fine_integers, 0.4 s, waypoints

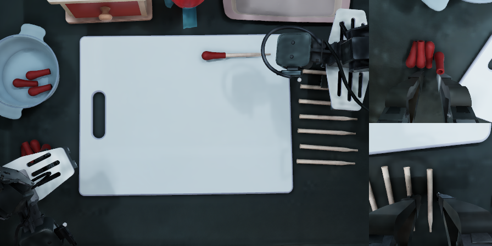R 0 -266 14, 1 0 -100, 99 -11 0, 16. L -154 214 17, 3 -3 -100, 43 -90 4, 19. Camera -129 -5 714, 7 -2 -100, -2 -100 2
43,-26636,1364,-23425,-20928,-111,1599,-15420,21370,1653,30251,6855,340,1872

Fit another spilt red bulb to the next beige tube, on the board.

41,-26596,1362,-23363,-20890,-205,1687,-13105,22741,1535,30258,6745,304,1808
